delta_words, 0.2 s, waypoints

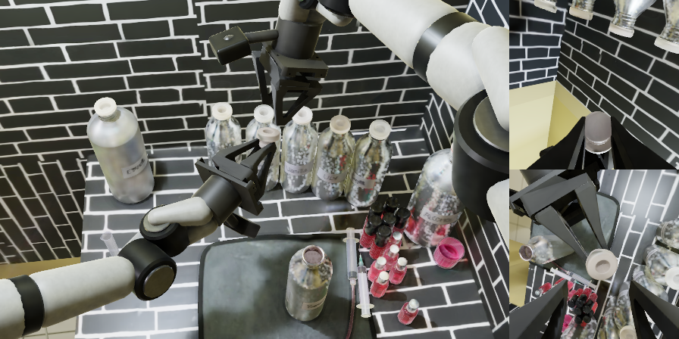R 29 577 498, -22 92 -32, -33 24 91, 52. L 14 638 474, 61 -4 79, -76 27 60, 20. Camera 904, 0 83 56, 100 0 0

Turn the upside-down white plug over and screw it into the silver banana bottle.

R down 2 near 2 cw 1 open 1 L right 2 away 2 tipaway 11 cw 3 tipleft 8 close 12
